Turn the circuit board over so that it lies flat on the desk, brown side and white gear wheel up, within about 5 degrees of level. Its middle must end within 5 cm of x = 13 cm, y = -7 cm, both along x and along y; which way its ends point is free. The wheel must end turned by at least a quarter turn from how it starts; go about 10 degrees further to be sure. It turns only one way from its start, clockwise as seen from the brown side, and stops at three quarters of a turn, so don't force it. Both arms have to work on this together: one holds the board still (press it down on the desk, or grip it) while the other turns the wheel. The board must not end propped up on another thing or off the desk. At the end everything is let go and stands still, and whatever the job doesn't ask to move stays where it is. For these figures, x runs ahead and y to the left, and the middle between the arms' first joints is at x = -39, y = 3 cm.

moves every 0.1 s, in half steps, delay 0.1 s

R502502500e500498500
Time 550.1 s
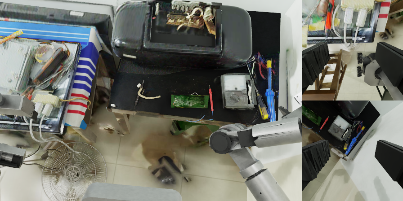C573 R603704311506587550581467548072e543680280 L387749315502600500599498490072e370733282

R506510499496498500500e502494502 L504498502
R508522503490498503500e502490504 L504498502
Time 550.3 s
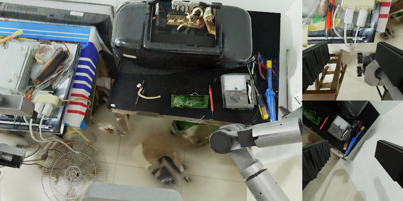C573 R603704312506587549581467548072e543680280 L387748315502600500599498490072e370733282

R513532505486496505500e504484504
R515542507484494506500e507480505
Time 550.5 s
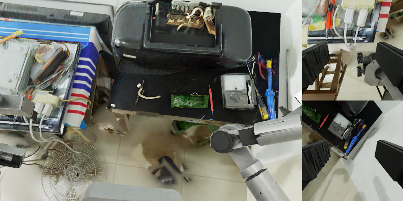C573 R604707312504589546581470550072e543679280 L387748315502600500599498490072e370733282

R513552509482490506500e507478505
R507560509480486506500e507474505
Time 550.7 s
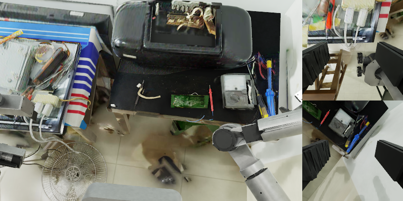C573 R606712313501591541580475554072e544677281 L387748315502600500599498490072e370733282

R501568512479484508500e509472505
R493576515479480508500e511472507
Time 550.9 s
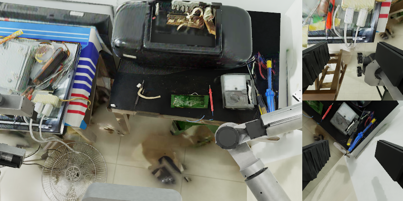C573 R607719315497594534578481560072e545674281 L387748315502600500599498490072e370733282

R483582516481474510500e511470507
R470586519483470512500e513470507
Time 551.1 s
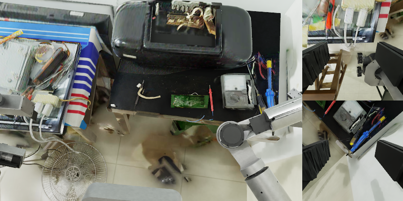C573 R607728317492596526573488567072e546671282 L387748315502600500599498490072e370733282

R456586522485468512500e511472505
R442584524487464511500e511474505
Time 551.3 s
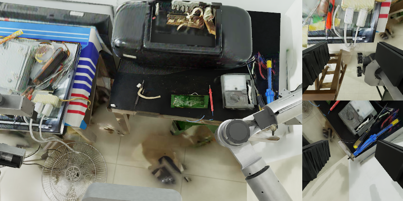C573 R603738319486597519565495576072e547668283 L387748315502600500599498490072e370733282

R428582527491462511500e511476505
R417576530497462512500e511476505
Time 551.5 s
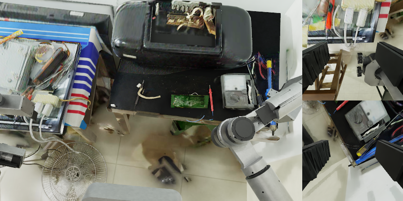C573 R597747322480597512554500584072e548665283 L387748315502600500599498490072e370733282

R407566531499462514500e513478507
R401556532502464516500e513482507
